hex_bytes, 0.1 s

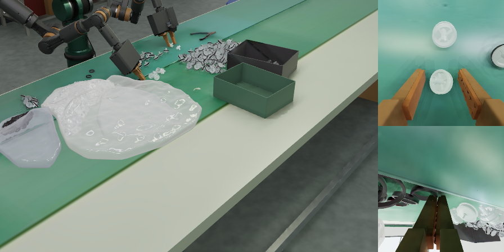R -185 818 1680, 58 81 -11, 18 0 98, 0. L -81 804 2013, 33 91 -25, -61 0 -79, 32. Camera 826, 0 53 85, 100 0 0

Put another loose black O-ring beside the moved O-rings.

7C683D81B800800800FFF8008008008008008008EB
